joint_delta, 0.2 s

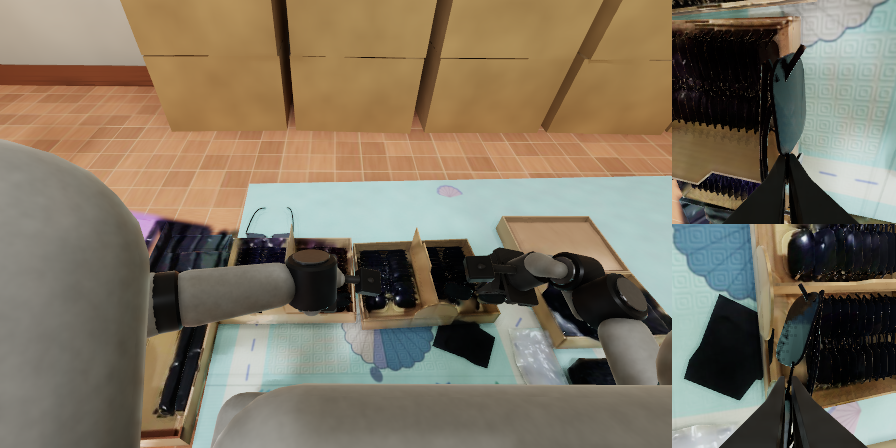R joints 27 32 18 -131 -40 -2 -85, 432 -239 161, 24 35 -91, 97 0 26, 4. L joints -32 43 -73 -121 -29 68 -44, 414 88 162, 27 0 -96, -96 1 -27, 2. Torso joints 11. Base. Camera 64 60 733, 69 -1 -72, 0 -100 1

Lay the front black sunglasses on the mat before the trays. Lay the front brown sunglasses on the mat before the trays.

R531534510473517528492496 L502501485495512518484498 B500500500
